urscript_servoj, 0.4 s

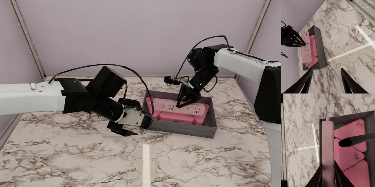R joints 21 125 113 -74 -32 -55, 381 -165 128, -11 52 -85, 96 -16 -23, 25. L joints -55 99 77 -26 14 64, 239 -2 167, 20 -67 -71, -77 34 -54, 66. Camera -168 -8 632, 77 0 -64, 1 -100 1
servoj([0.3697, 2.1736, 1.9704, -1.2836, -0.5517, -0.9591]) # right
rq_move(187) # right
servoj([-0.9614, 1.7232, 1.3482, -0.4624, 0.2404, 1.1116]) # left
rq_move(76) # left

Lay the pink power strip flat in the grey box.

servoj([0.3672, 2.1756, 1.9544, -1.2646, -0.5410, -0.9647]) # right
rq_move(255) # right
servoj([-0.9613, 1.7222, 1.3482, -0.4624, 0.2407, 1.1125]) # left
rq_move(74) # left
